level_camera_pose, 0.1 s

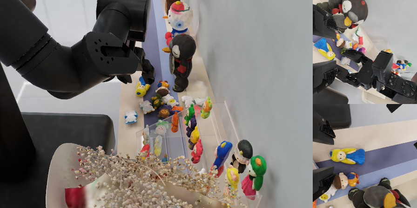R -59 616 818, 13 91 39, 98 -7 -17, 49. L -84 495 916, 49 56 -67, -81 0 -59, 48. Camera 681, 0 66 75, 100 0 0
R485654454513591539598493483049 L479624479549556433419500441048

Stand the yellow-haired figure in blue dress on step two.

R486656455513591539598495479049 L479624479549556433419500441049
